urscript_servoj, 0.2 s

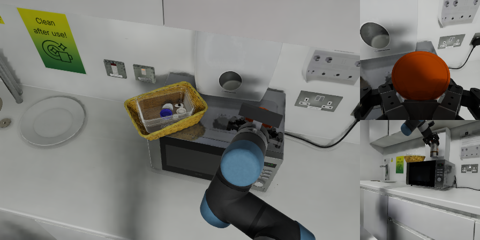R joints -204 -89 110 -166 -80 -7, 647 -98 387, 80 -17 -57, -21 -98 0, 68. Camera 135 1 1025, 60 14 -79, 22 -97 0
servoj([-3.5654, -1.5474, 1.9242, -2.8998, -1.3938, -0.1235])
rq_move(52)

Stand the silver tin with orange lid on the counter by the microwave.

servoj([-3.6343, -1.6431, 2.0148, -2.8848, -1.3380, -0.1647])
rq_move(172)
